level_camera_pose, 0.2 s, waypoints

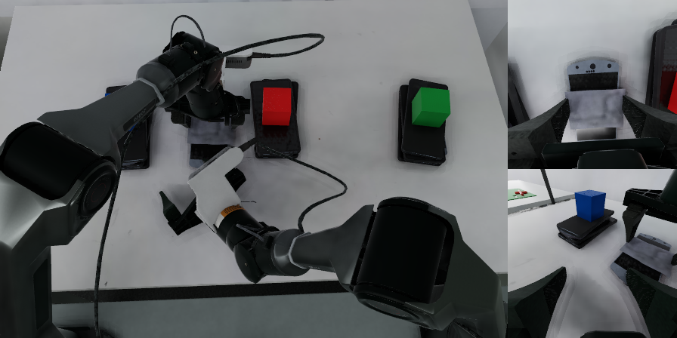R -110 706 281, -59 45 68, 75 -1 66, 93. L -74 706 399, 0 100 10, 100 0 -3, 81. Camera 728, 1 92 40, 100 -1 0
R473677320441545568575499566093 L481676350500600510600500497081

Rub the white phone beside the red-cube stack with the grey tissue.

R474682319443551565575500566094 L481675357499600509600501498077
